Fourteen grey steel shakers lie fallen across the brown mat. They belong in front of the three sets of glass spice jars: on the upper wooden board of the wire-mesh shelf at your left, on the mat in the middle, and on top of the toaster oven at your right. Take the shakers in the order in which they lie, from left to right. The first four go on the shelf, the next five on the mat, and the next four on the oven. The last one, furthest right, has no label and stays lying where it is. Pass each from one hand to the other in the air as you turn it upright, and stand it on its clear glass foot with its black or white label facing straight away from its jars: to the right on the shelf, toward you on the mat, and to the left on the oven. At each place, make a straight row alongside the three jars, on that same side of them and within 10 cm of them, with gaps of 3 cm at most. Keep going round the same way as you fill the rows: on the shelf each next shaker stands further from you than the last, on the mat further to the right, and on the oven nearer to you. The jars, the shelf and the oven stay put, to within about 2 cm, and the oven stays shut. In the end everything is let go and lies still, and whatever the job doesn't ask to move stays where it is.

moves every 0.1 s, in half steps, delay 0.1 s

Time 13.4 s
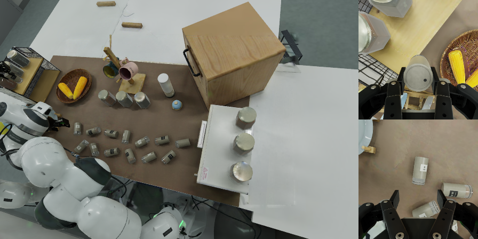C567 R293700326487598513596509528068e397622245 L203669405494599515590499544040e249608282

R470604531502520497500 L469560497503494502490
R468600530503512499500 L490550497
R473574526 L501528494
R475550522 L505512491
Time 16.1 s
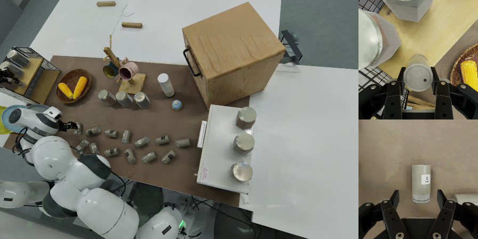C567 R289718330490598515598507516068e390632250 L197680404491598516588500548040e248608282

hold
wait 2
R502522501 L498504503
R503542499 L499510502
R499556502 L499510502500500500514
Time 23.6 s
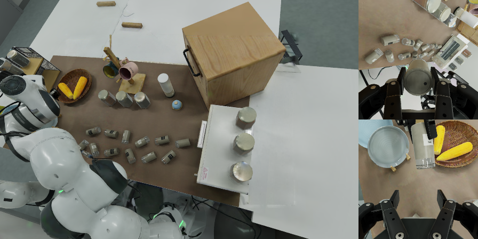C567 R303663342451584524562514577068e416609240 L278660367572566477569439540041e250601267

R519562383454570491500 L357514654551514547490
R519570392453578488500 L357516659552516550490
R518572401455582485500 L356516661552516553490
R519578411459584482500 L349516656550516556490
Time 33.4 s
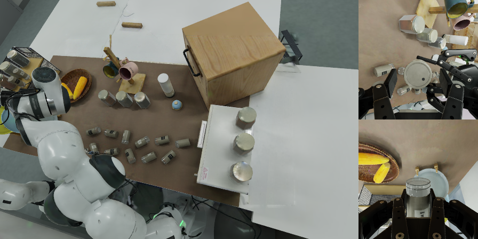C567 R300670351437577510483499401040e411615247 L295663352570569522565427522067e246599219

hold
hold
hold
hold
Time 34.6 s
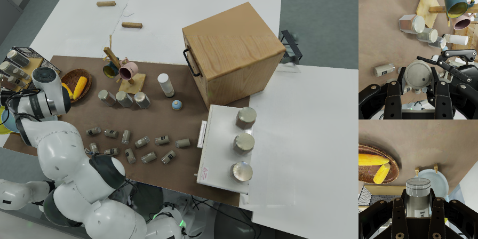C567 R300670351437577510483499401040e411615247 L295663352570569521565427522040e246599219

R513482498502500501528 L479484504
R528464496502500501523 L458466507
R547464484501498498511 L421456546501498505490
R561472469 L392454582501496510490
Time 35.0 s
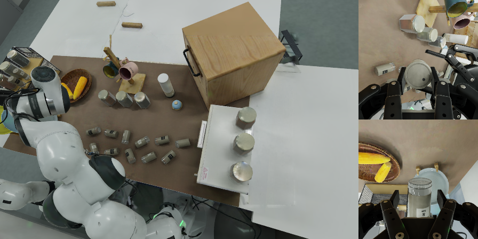C567 R302666351437577511482500402068e412613245 L292661353569569521566428521040e246599222

R562500451500492488500 L380472621501492522490
R560526440502488480500 L381492650500490531490
R551546435504484474500 L389508667499490539490
R548560436505482468500 L396516675499488544490
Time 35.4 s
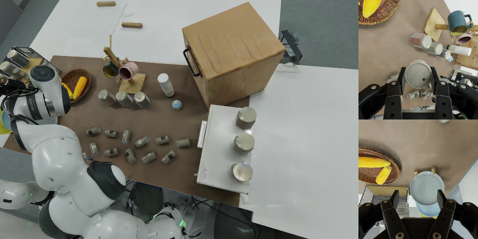C567 R309666346440579510484500401068e415609240 L275657366561575525572434523040e247597230

R545566441506482464500 L397516681500486547490
R542568446507480462500 L395514684500484547490
R536572452507480462500 L392512685503484546490
R533574457504480463500 L391510684503484546490
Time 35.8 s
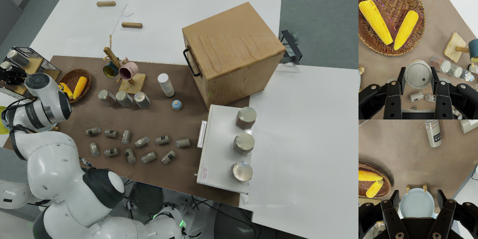C567 R315674338452588507492504400068e416606236 L261660389541587527584453527040e250597252

R529576464504482463500 L383510682504482547490
R527578472504482463500 L378510678504482547490
R520580479503482464500 L364510666504482547490
R514584485501482463500 L353510654505484545490
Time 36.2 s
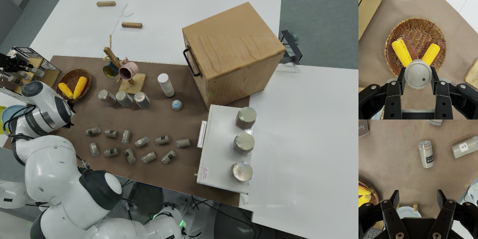C567 R320686331469595505504506400068e414607235 L242663414514595530591476534040e252605275

R508588495500482465500 L334510627504484544490
R503590502498482464500 L323510603505486543490
R497588510497482466500 L325522576504488533490
R492586516497482466500 L331532559503492523490
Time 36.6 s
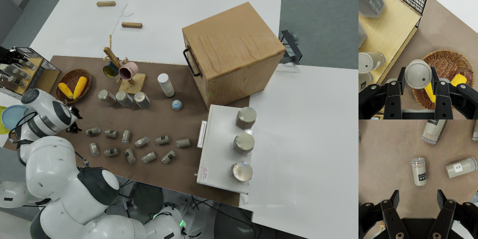C567 R322697327483599502513504401068e411609237 L221666428494595531592493539040e251614290

R488586521499484471500 L378544543502496513490
R485588524499486474500 L418552532503500507490
R485584524500490481500 L461548526504502505490
R487580522501494487500 L487540522506504501490
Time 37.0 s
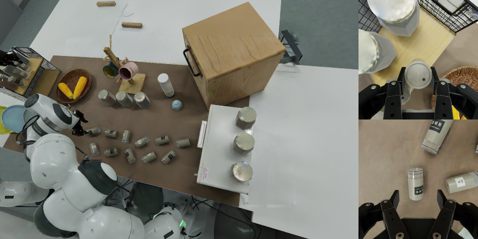C567 R323709327496600500521500402068e406614242 L203674432485595529590501543040e247621298

R488556521502496492500 L497520517506504501490
R488532521503498495500 L501506510507504500490
R484514523 L501498505505504499490
R484506523505498499500 L502498504505504499490
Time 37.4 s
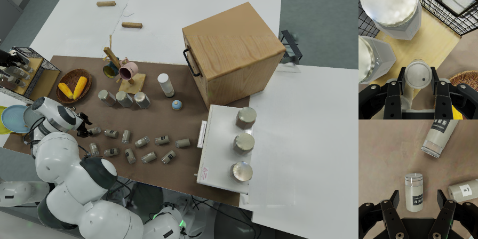C567 R323717327500600497522498402068e404617245 L201678434484594529590502543040e247623299

R485506521505498499500 L502500504505504499490
R486508519 L502500504505504499490
R485510517
R487508513 L505498499
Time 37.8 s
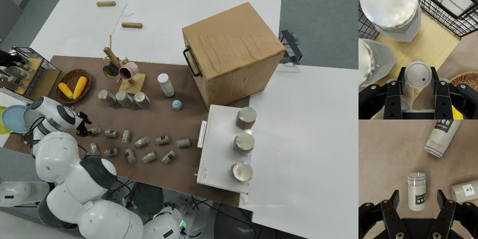C567 R322717328500600499522499403068e403618246 L201678435484594531591502542040e247623299

R492506509 L505498496
R497502505 L504498493
L504498493
R503496499 L503498495
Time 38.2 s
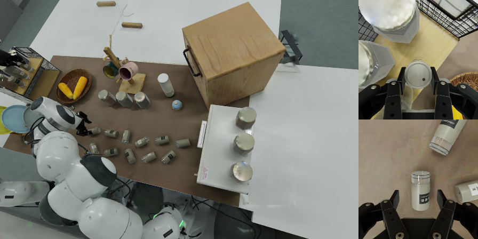C567 R321718330501600500523500403068e402620247 L201678435485594532591501542040e247622299

R502496497 L500498496
R502498497
R503498495
R503498495
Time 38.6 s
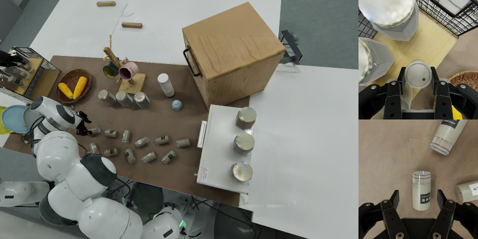C567 R321718330500600500522500403068e402620247 L202678434486594532591500542040e247621298

R503498495
R503498495
R503498495
R503498495
R503498495
R503498495
R503498495
R503500495
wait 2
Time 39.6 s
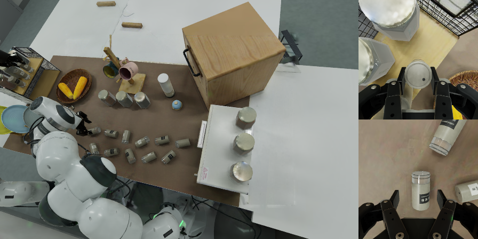C567 R321718330501600500523500403068e402619247 L202678434486594532591500542040e247621298

hold
hold
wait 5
R499522502 L500508500
R501544503 L500512500
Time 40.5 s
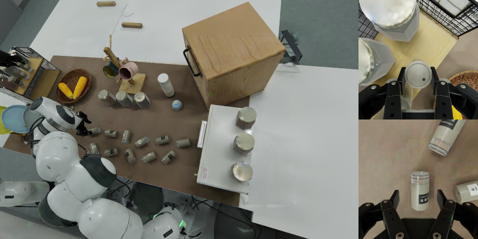C567 R321718329501600500523500403068e402619246 L202677434486594532591500542040e247621298

R501558503 L500512500500500500514
R500566504 L499512502500500500512
R499562506 L497484501500500500512
R499554509 L497458501500500500509
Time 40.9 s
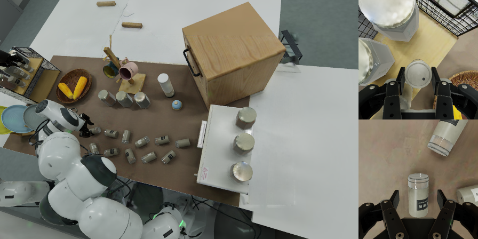C567 R321724328500600500523500403068e402620247 L202677435486594532591500541047e246621298

R498540511 L527422493499502497515
R500530512 L558400486499504495516
R500520512501500498460 L608416472503512483516
R500514512501500498460 L643440461506520471500
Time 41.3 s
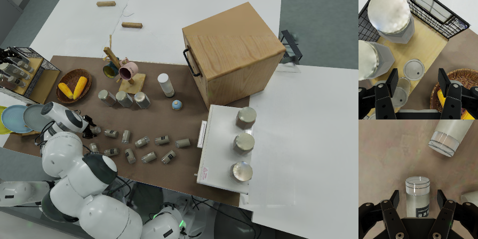C567 R321730328500600499522499403068e401622249 L207664435489593535592497539068e247619295

R500510512501500498460 L656474428510528460500
R500508512501500498460 L654500397513536452500
R500482512501500498460 L632512363518538448500
R500456512501500498460 L616518336522540445500
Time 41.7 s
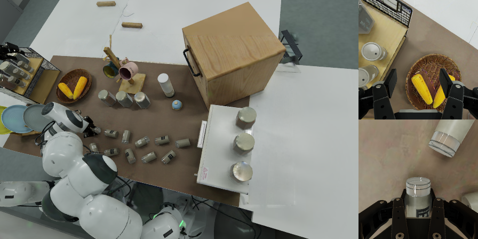C567 R321730328500600499522499403040e401622249 L228658430512591541594477524068e248612286

R498408511503502499460 L598520316523538446500
R500364504502502501490 L589522304526538446500
R499332502501512510490 L581524301529536448500
R498318499499520521490 L579524300529534448500
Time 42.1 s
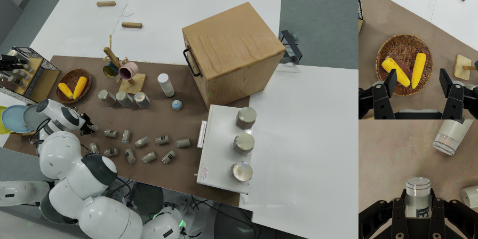C567 R320718331498600502521503402040e403619246 L244658407549574545584446496068e248600263

R488322504497526528490 L579522300530534446500
R481330512495530532490 L578518302531532444500
R462348528493530535490 L577514308534532444500
R442362542492530537490 L576510312537530443500
